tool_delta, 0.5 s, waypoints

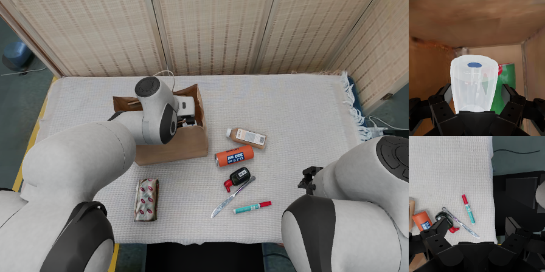R 241 591 94, 0 100 -1, -9 -1 -100, 85. L -89 804 424, 19 97 15, 7 13 -99, 72. Camera 908, -1 90 43, 100 1 0

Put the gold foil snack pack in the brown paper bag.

L542491383486486490499
